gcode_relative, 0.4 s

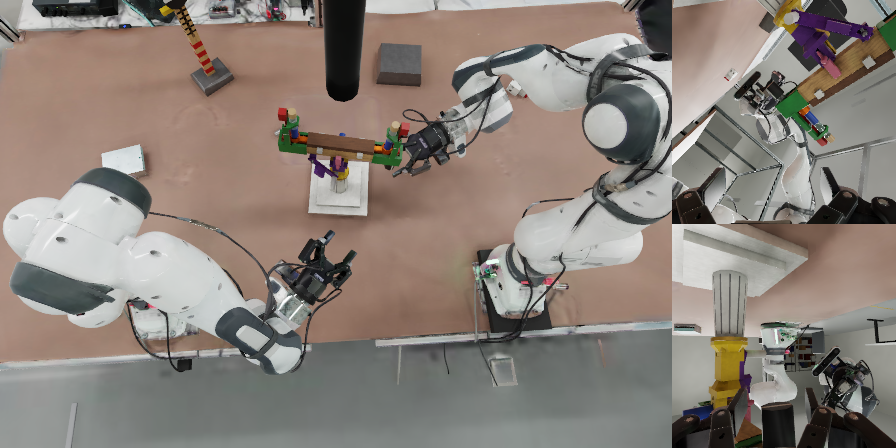R 275 -164 206, -44 87 -22, -89 -45 -1, 54. L 51 -20 262, 74 -67 11, 42 58 70, 84. Camera -177 11 1164, 29 -1 -96, -6 -100 0

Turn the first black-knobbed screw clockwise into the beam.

T1 G91 G1 X-0.6 Y-0.8 Z-0.2 A0.0 B0.4 C-7.4 S54.2
